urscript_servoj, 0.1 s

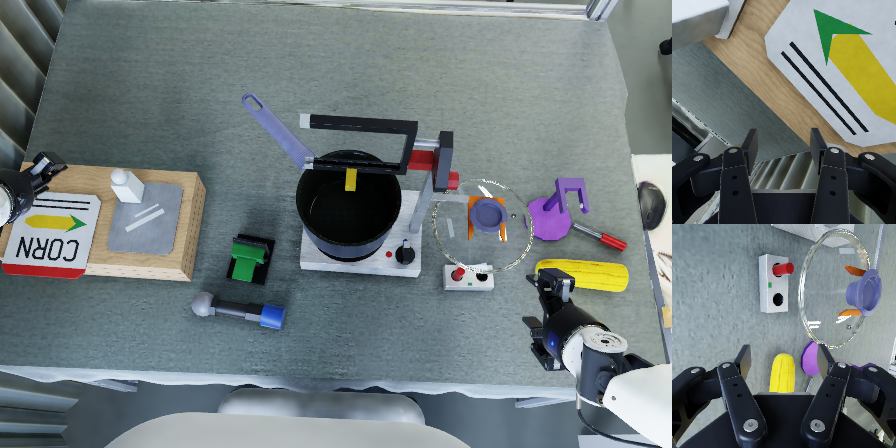R joints -26 -73 68 -117 87 -13 34, 335 -331 130, 58 11 -81, 81 2 59, 67. L joints -72 53 -117 -61 -114 -9 5, 517 458 129, 62 -1 -78, -55 71 -45, 50. Camera 122 -36 988, 36 1 -93, 4 -100 0
servoj([-0.4546, -1.2757, 1.1844, -2.0335, 1.5230, -0.2212, 0.5931]) # right
rq_move(62) # right
servoj([-1.2486, 0.9207, -2.0364, -1.0700, -1.9887, -0.1554, 0.0878]) # left
rq_move(111) # left

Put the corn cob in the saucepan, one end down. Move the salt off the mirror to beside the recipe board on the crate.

servoj([-0.4560, -1.3081, 1.1865, -1.9184, 1.5622, -0.2399, 0.3998]) # right
rq_move(58) # right
servoj([-1.2055, 0.9351, -1.9486, -1.0745, -1.7654, -0.2056, 0.0525]) # left
